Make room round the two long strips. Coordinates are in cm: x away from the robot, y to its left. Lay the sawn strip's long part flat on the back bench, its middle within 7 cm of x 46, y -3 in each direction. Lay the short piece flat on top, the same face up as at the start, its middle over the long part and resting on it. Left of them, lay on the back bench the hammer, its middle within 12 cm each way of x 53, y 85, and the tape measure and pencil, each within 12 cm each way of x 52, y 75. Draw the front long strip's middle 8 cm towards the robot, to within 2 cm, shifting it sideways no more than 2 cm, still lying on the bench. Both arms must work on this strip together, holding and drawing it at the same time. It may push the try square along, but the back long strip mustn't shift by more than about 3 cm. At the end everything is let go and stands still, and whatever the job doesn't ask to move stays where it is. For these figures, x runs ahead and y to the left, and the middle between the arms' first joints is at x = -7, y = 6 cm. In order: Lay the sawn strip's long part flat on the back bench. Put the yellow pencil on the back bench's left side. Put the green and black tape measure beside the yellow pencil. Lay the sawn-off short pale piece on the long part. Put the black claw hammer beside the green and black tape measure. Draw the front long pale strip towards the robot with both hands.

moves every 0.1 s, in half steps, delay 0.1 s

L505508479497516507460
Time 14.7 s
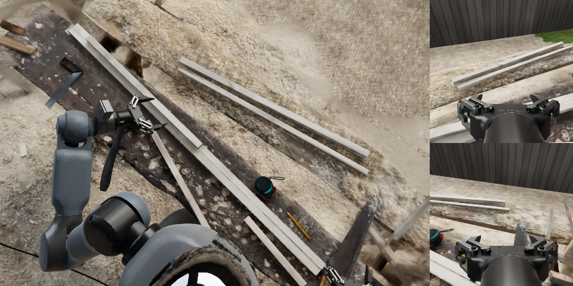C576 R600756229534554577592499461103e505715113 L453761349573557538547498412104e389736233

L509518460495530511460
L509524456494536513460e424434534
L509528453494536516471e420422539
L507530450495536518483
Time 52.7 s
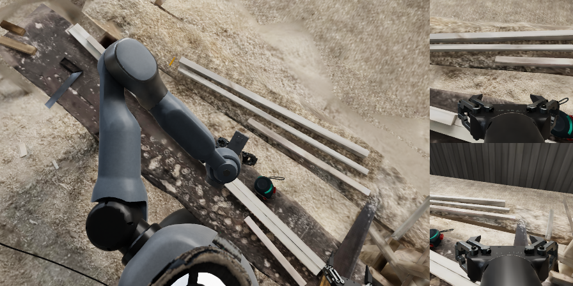C576 R600756229534554577592499461103e505715113 L521779318523589539586500449103e446662339

L535502433
L533504434
L534506436497500502500
L534508439
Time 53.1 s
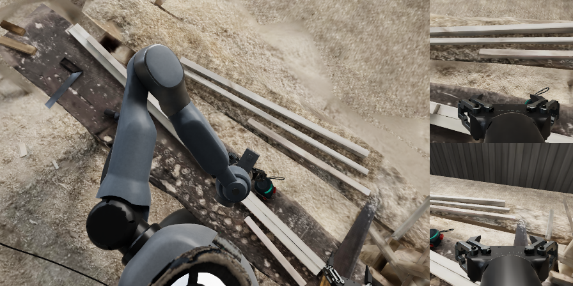C576 R600756229534554577592499461103e505715113 L528779305523590537585500447103e462666338

L536510439
L531512443
L520510465e535528488
L515510473498500501500e523526492
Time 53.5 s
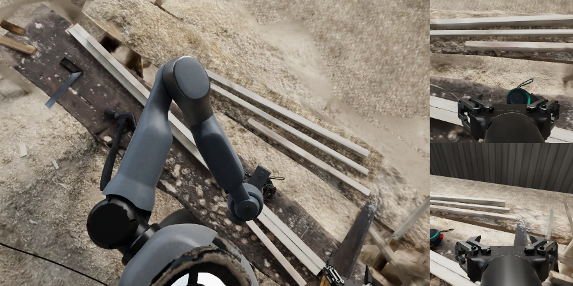C576 R600756229534554577592499461103e505715113 L535781294523590537585500447103e476670334

L514512471
L516510470
L510508479
L508508483
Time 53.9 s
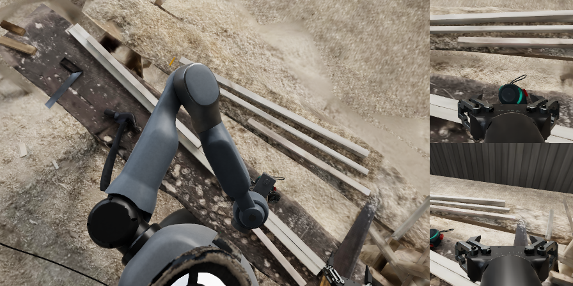C576 R600756229534554577592499461103e505715113 L539782288523590536585499447103e482674332

L503506491
L503504491
L503504491
L502504489
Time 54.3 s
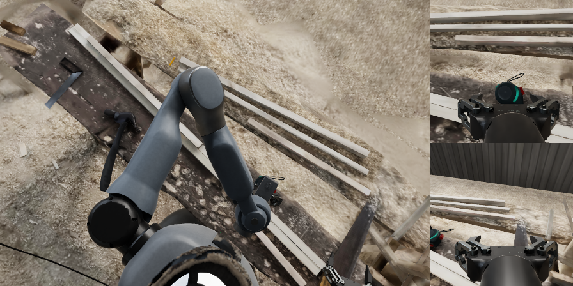C576 R600756229534554577592499461103e505715113 L540783286523590536585499447103e484675331

L502504492
L503504491
L503506491
L502504492
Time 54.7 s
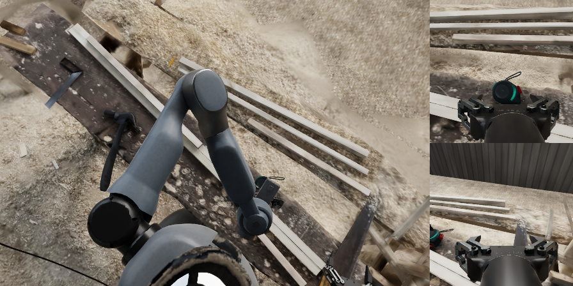C576 R600756229534554577592499461103e505715113 L541784284523590536585499447103e486676330

L499502496
hold
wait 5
L505524518500490500500
L510544532500480500500
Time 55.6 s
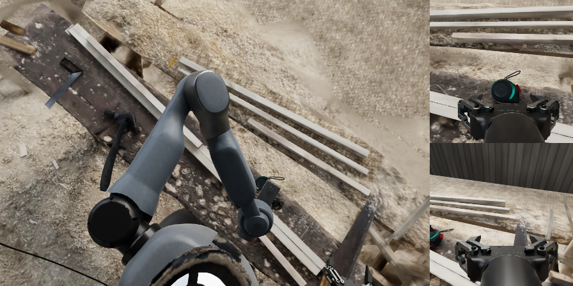C576 R600756229534554577592499461103e505715113 L542785284522591536586499449103e487678329

L507536529501484502500
L504534517501492502500
L502536511500496500500
L499538510500496500500
